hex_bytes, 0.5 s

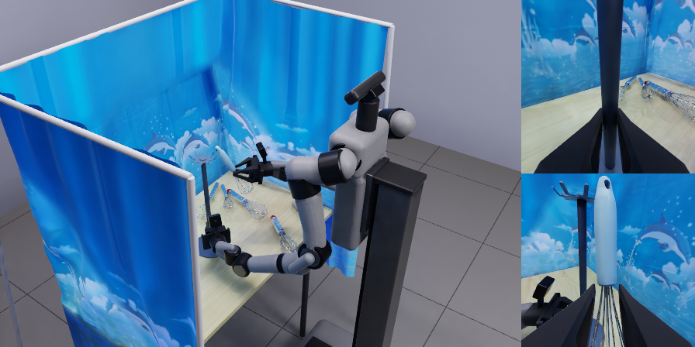R -91 1096 1614, -96 -8 -27, -27 -7 96, 28. L -185 1270 1526, -34 1 94, 94 -3 34, 17. Camera 1378, 0 56 83, 100 0 0

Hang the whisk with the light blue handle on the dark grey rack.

88379E86087981174EFFF800800800800800800DD9
